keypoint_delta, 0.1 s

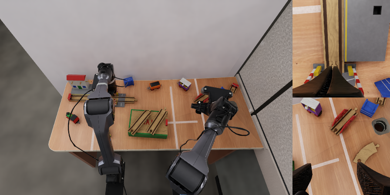R 280 722 361, 10 89 45, 98 0 -22, 67. L -188 856 521, -4 100 0, 3 0 100, 1. Camera 921, 0 86 50, 100 0 0

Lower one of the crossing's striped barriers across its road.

R500500500504500499495500501 L473487500502499497502499506
